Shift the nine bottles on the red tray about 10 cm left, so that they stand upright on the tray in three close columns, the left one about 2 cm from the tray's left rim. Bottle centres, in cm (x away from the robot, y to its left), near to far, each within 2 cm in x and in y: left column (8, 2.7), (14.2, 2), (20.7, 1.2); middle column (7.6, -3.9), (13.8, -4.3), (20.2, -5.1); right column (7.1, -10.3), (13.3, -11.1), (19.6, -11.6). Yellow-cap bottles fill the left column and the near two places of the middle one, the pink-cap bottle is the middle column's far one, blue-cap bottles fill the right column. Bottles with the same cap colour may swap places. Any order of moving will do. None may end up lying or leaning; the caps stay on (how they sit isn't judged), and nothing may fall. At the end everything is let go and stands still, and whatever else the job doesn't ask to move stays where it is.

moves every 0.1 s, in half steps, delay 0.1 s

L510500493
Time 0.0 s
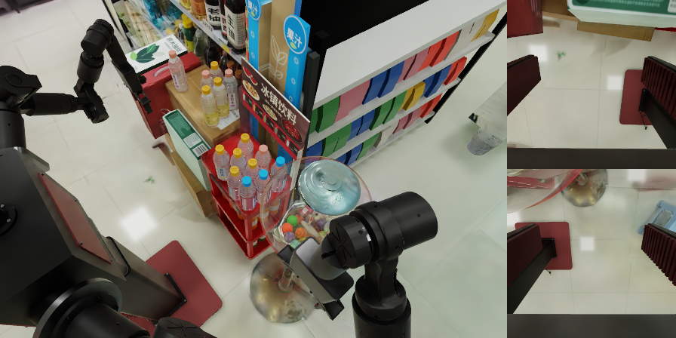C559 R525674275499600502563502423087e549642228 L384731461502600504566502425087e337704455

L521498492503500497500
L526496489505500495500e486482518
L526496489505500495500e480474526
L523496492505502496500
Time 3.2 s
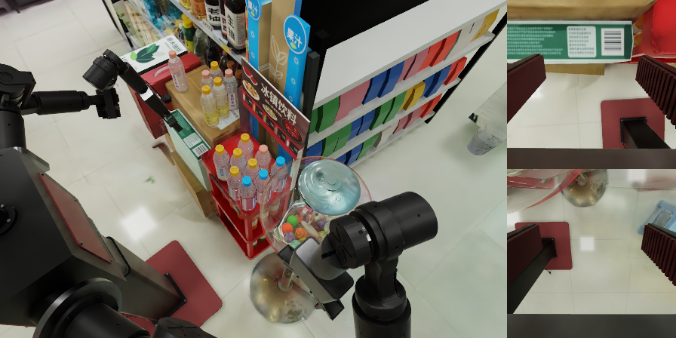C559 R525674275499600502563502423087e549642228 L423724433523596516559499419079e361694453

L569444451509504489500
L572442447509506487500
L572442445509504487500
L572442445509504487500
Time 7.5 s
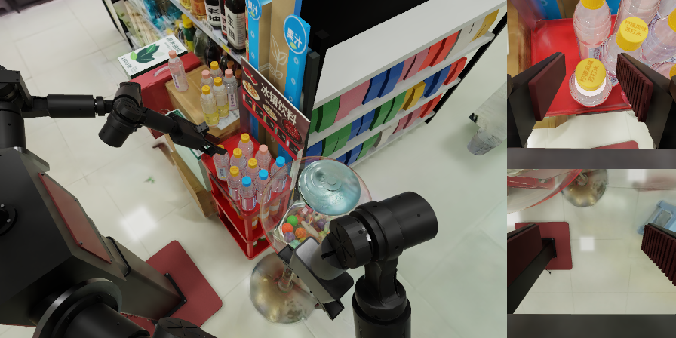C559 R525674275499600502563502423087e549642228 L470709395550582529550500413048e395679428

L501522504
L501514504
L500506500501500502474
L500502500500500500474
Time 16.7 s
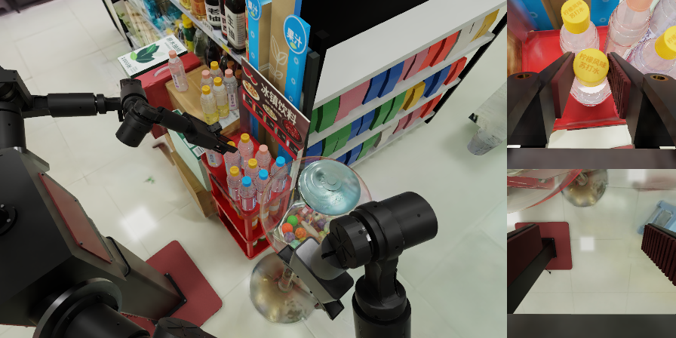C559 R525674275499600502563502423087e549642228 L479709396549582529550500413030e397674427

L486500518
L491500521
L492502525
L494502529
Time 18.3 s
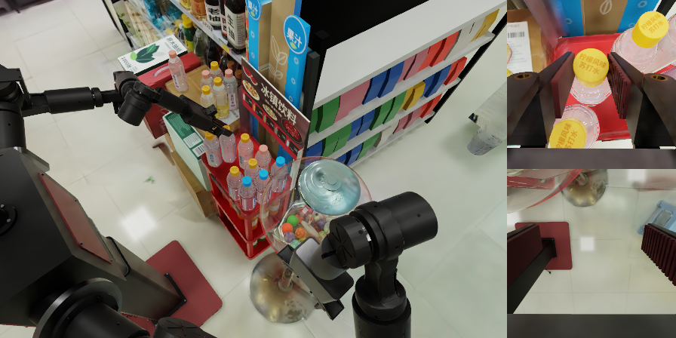C559 R525674275499600502563502423087e549642228 L474711415549582529550500414030e387678442

L492504523
L492508517
L491514513
L494514508
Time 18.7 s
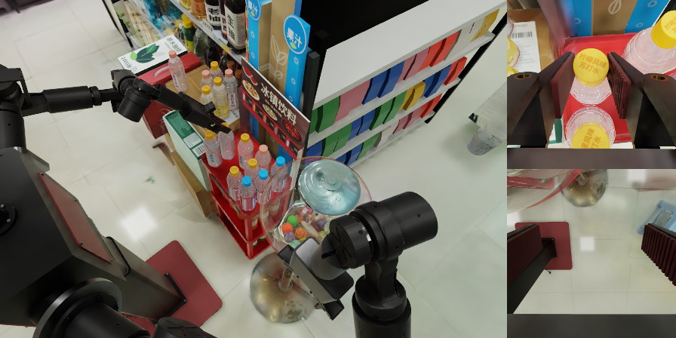C559 R525674275499600502563502423087e549642228 L472713420549582529550500414030e384679445

L499512502
L501508502498500501521
L501502502498500501521
L498500501501500502517e504504493
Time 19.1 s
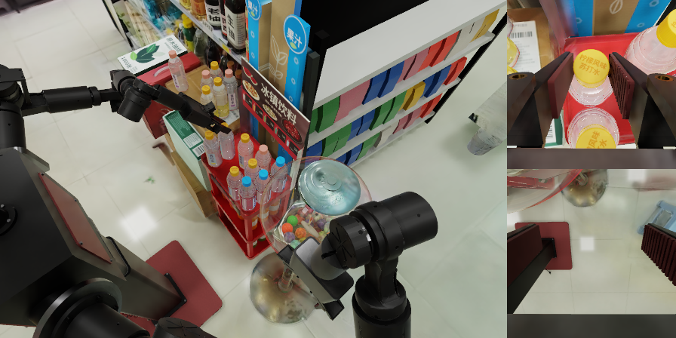C559 R525674275499600502563502423087e549642228 L473713420550582528550499413040e383680445

L500496500e506504492
L499486498
L499476498
L505468496
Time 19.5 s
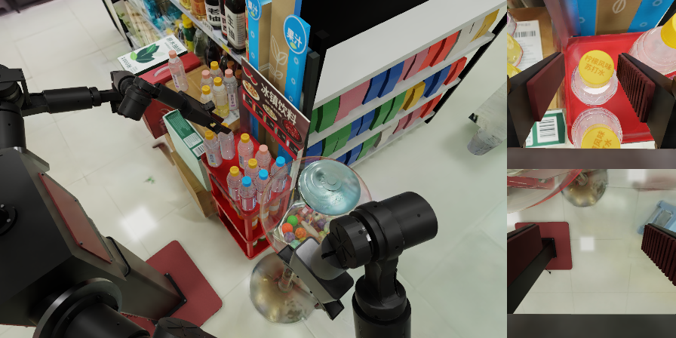C559 R525674275499600502563502423087e549642228 L472712421549583529551500414050e384680445

L509462493
L527458478
L544458465
L554456456
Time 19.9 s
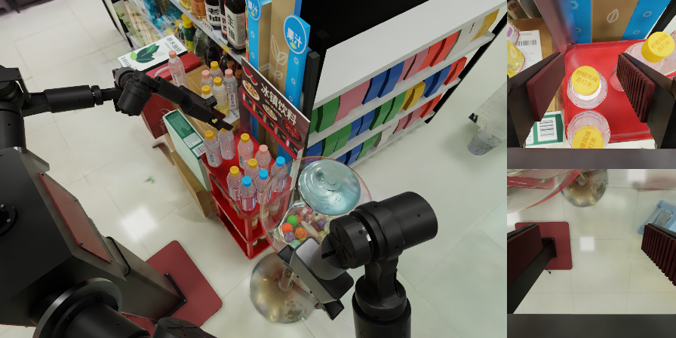C559 R525674275499600502563502423087e549642228 L476705419548583529551500414050e389675442

L555454453
L544464463
L532474472
L515488486
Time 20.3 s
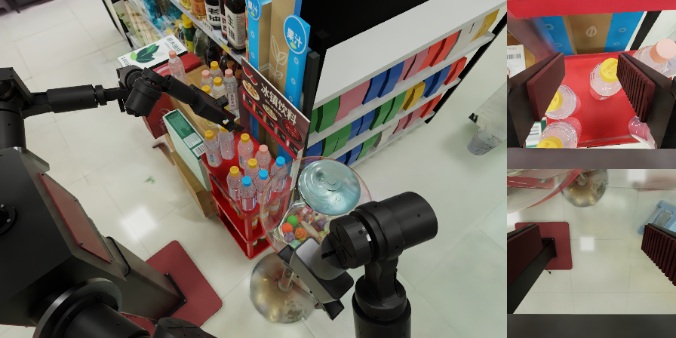C559 R525674275499600502563502423087e549642228 L485697411549583529551500414050e397667434

L505496495
hold
hold
L505510496
L510520493
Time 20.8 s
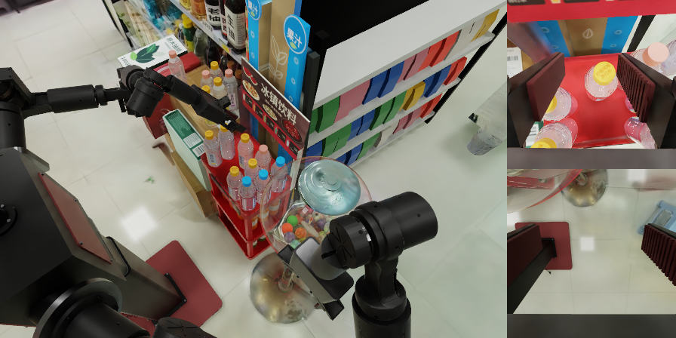C559 R525674275499600502563502423087e549642228 L487696410549582528551500414050e398666432

L512526492
L512526492
L509520495
L507520496
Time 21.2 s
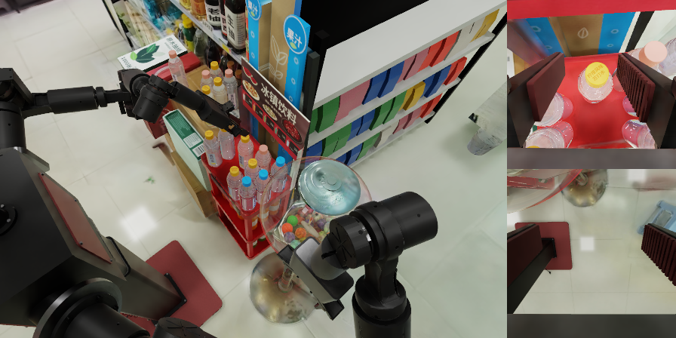C559 R525674275499600502563502423087e549642228 L489700408549582528550500413050e398667431

L507526496
L508530498
L506530498
L504520499
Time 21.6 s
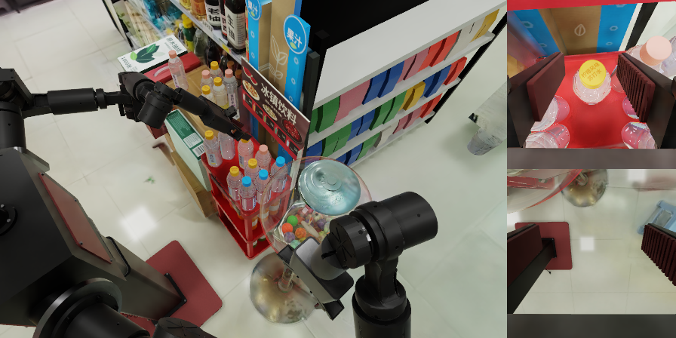C559 R525674275499600502563502423087e549642228 L491705407549582528550500413050e398670431

L504520499
L503526503
L504528505
L503526503
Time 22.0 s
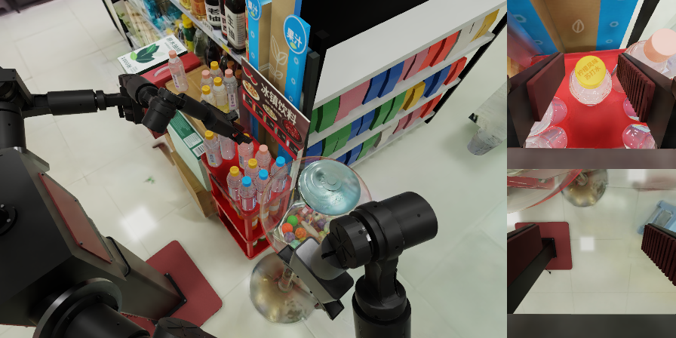C559 R525674275499600502563502423087e549642228 L492710407549582528550500413050e397672431

L503524503
L501514502500498500472
L499504502500498500472
L500500500500500500481
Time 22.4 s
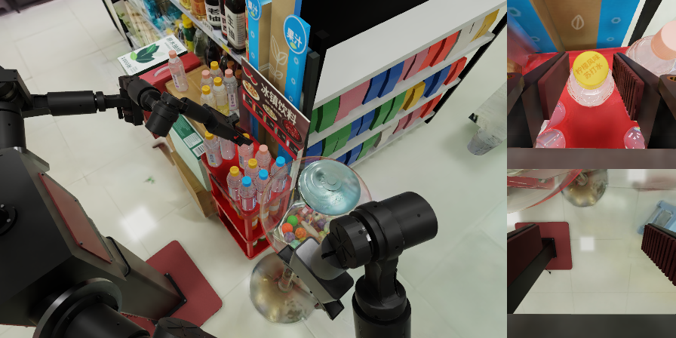C559 R525674275499600502563502423087e549642228 L492713408549582529551500414035e396674431

L500500500500500500493
L500500500500500500493
L500500500500500500493
L500492500
L500486500
L497482513
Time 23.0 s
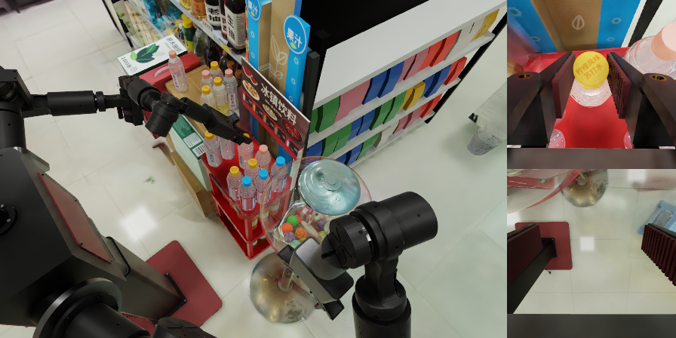C559 R525674275499600502563502423087e549642228 L492713408549582529551500414029e396674431

L495480526
L494478531
L496478530
L499486517
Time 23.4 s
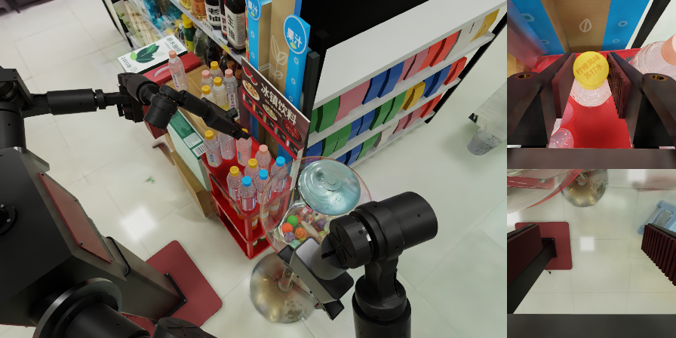C559 R525674275499600502563502423087e549642228 L491710412548583528551500414029e395673433

L500494506
hold
hold
L501498512
L500500523
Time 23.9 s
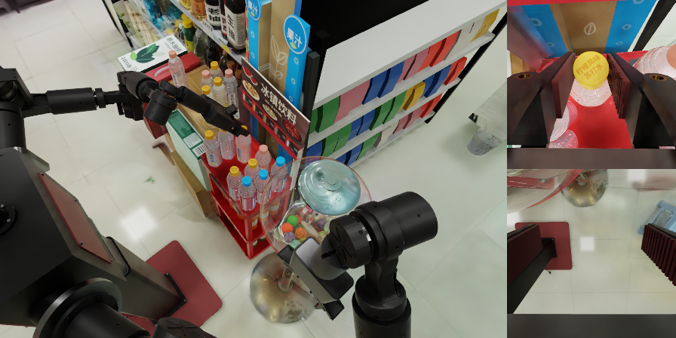C559 R525674275499600502563502423087e549642228 L490709414548583529551500414029e395672435

L498500530
L498500523
L498502523
L497504526
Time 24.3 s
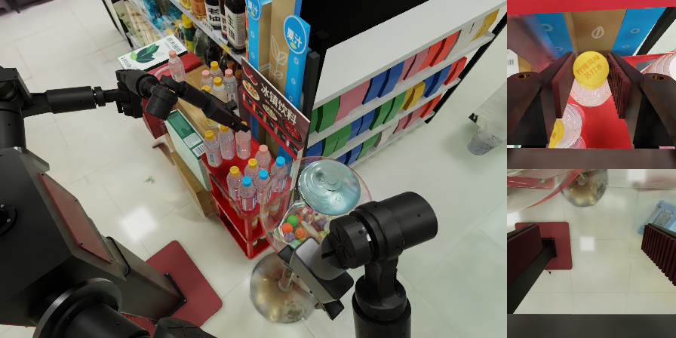C559 R525674275499600502563502423087e549642228 L490710419548583529551500414029e393672438

L495504528
L496504522
L494506522
L491506525
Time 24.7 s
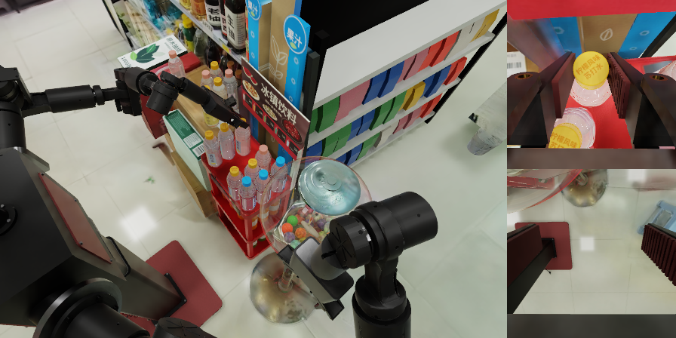C559 R525674275499600502563502423087e549642228 L489711424548583529551500414029e390673441

L489508528
L491506521
L492510517
L493512512
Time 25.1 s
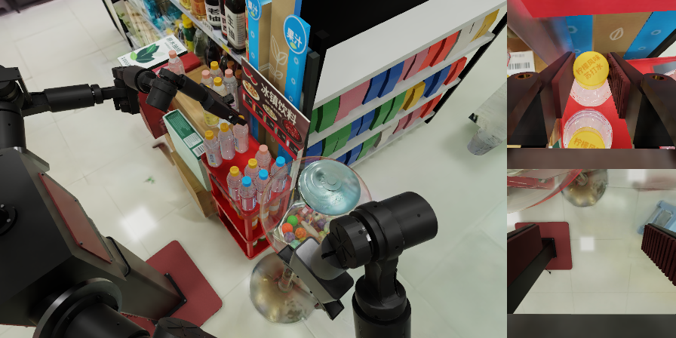C559 R525674275499600502563502423087e549642228 L487712428548583529551500414029e387675444

L494514510
L497512505
L501508502500500500521
L500504500500500500521
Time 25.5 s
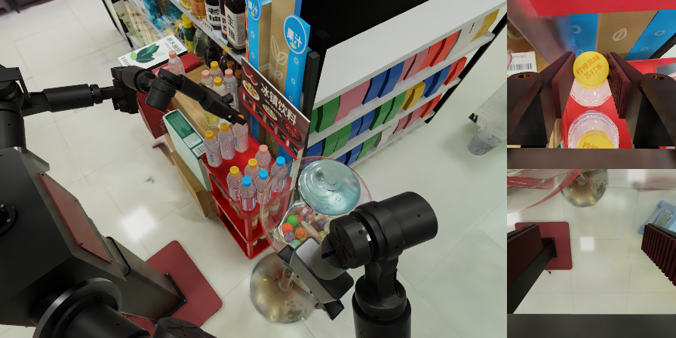C559 R525674275499600502563502423087e549642228 L487713430549582529551500414031e386676445

L500500500500500500517
L499496498
L500486500
L500476500
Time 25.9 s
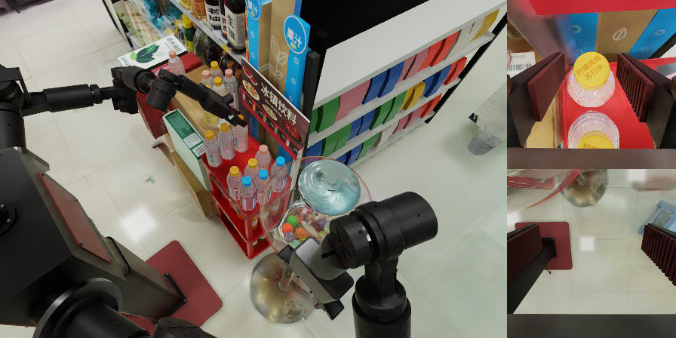C559 R525674275499600502563502423087e549642228 L487713430549582528551500414049e386676445

L503468495
L506462490
L516458468
L527458449
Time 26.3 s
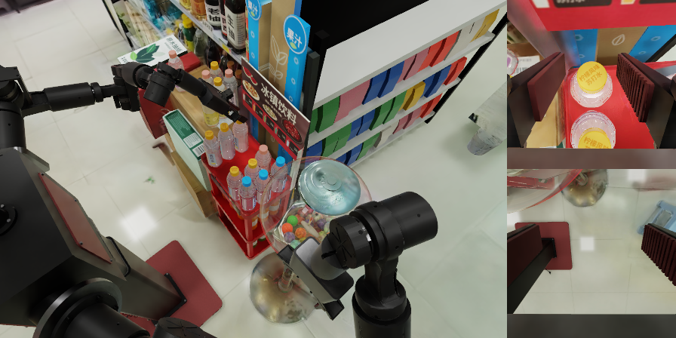C559 R525674275499600502563502423087e549642228 L487707429549582529551500414049e389672443

L536452430
L541446422
L543442417
L543442417
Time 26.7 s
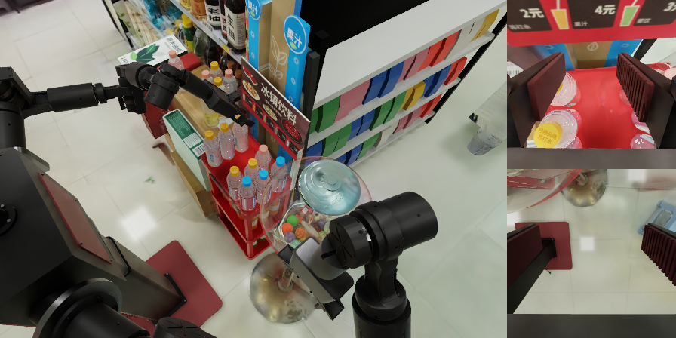C559 R525674275499600502563502423087e549642228 L495697416549583529551500414049e398664433

L541446422
L536452430
L525464449
L518474462
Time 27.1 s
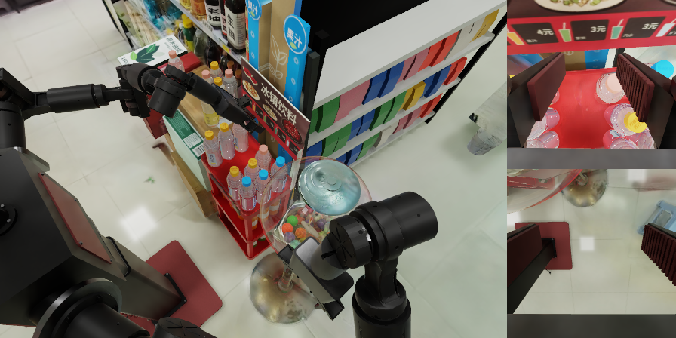C559 R525674275499600502563502423087e549642228 L502688402549583529551500414049e406654420

L509488481
L502494493
hold
hold
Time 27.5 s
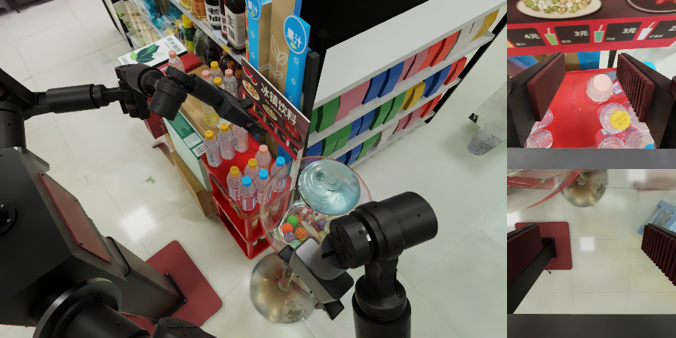C559 R525674275499600502563502423087e549642228 L504685398549583529551500414049e407651416

L503512497
L504524493
L504528493
L504530493
L506530492
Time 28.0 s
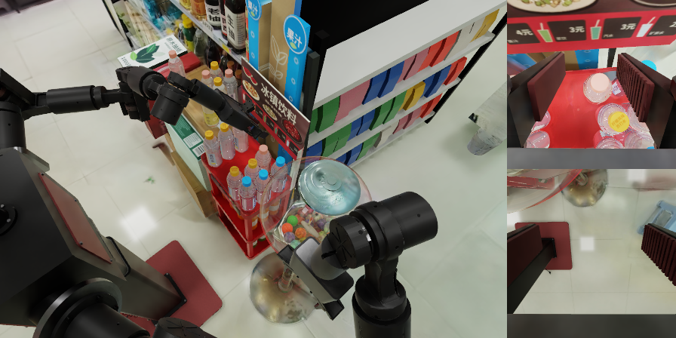C559 R525674275499600502563502423087e549642228 L505689397549582529551500414049e407652416

L503520495
L503520495e498502507
L503524495e496502509
L503528495
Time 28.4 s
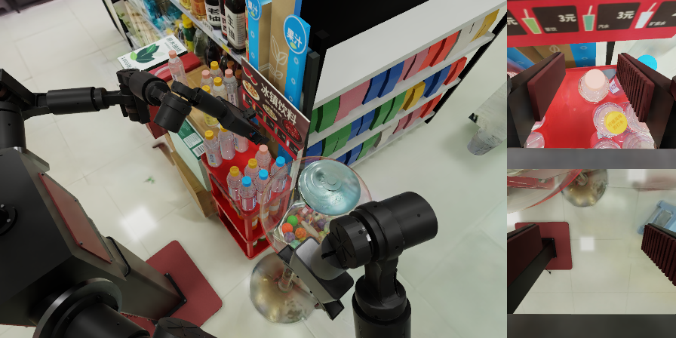C559 R525674275499600502563502423087e549642228 L505694395549582528551500414049e407654416

L503530497
L505530495
L503520495
L501520498
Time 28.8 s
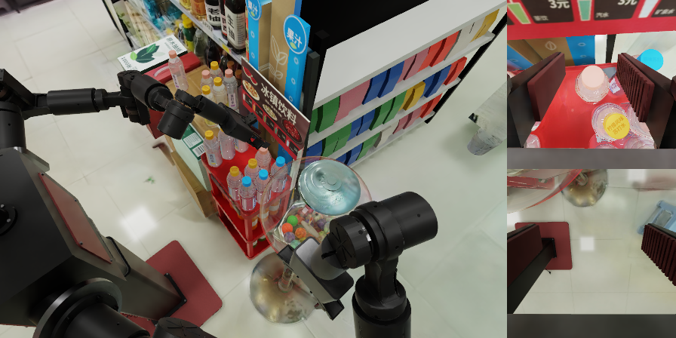C559 R525674275499600502563502423087e549642228 L506699395549582529551500414049e406657416

L502526499
L502532499
L501532498e494506510
L501530498e495504512
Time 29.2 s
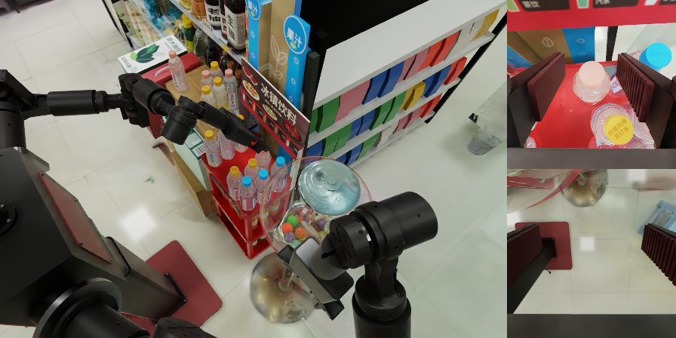C559 R525674275499600502563502423087e549642228 L507704394549582529551500414049e406659416

L501520502
L503520503
L504524505
L504526505
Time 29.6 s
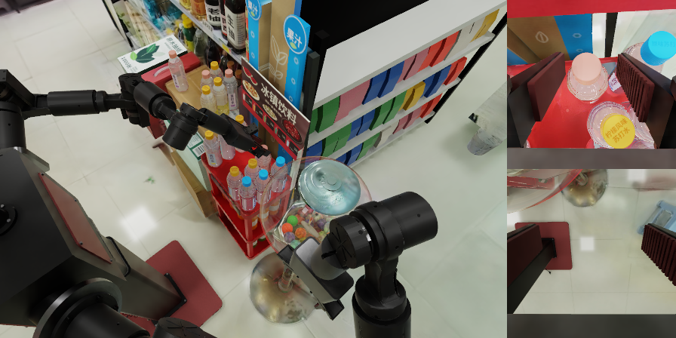C559 R525674275499600502563502423087e549642228 L507709393549582528550500414049e405660417

L503526503
L503524503
L501514502500500500473
L500504500500500500473e498496507
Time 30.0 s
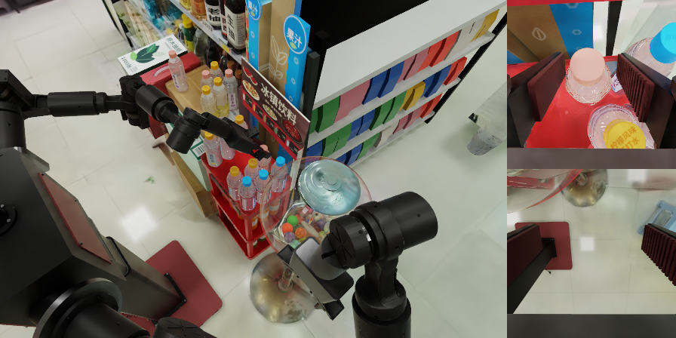C559 R525674275499600502563502423087e549642228 L508713394549582528550500414045e405662417

L500500500500500500482e500492506
L500500500500500500493
L500500500500500500493
L500500500500500500493
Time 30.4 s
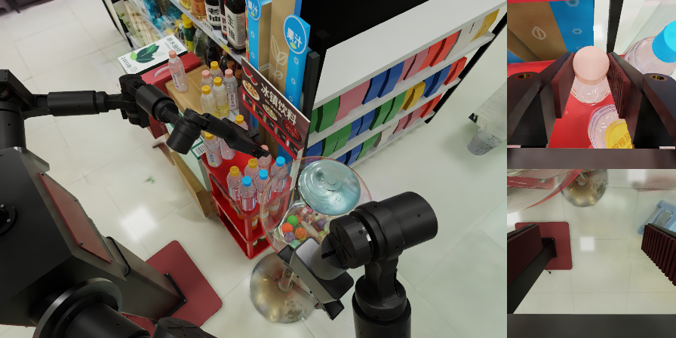C559 R525674275499600502563502423087e549642228 L508714394549582529551500414030e405662418

L500492500
L500484500
L493482510
L488478522
L487478529
L487480529
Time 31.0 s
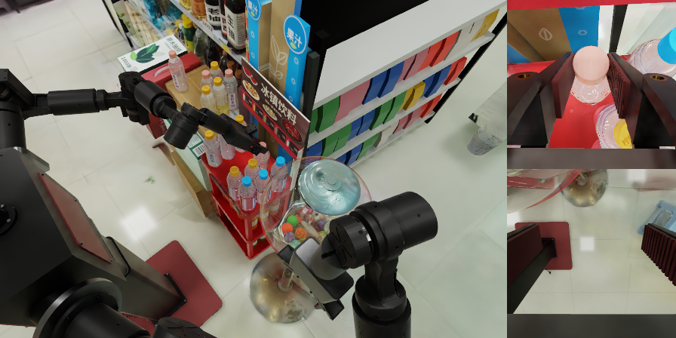C559 R525674275499600502563502423087e549642228 L506711397549583528551500414030e404661420

L492488517
L498496507
hold
hold
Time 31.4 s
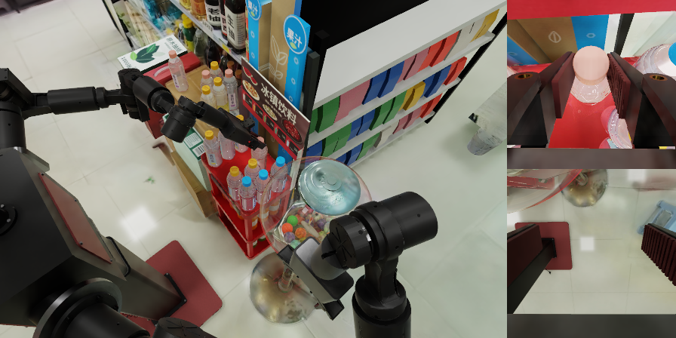C559 R525674275499600502563502423087e549642228 L504709400548583529551500414030e403661423

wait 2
L494500510
L489500520
L485500527
L487502527
L486504525
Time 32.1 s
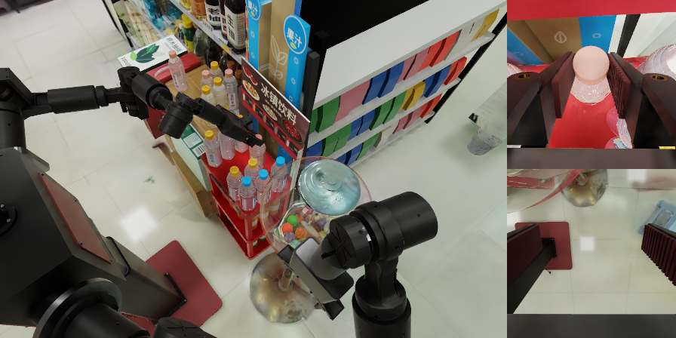C559 R525674275499600502563502423087e549642228 L502709403549583528551500414030e402662427

L486504525
L485504527
L487506527
L487506527
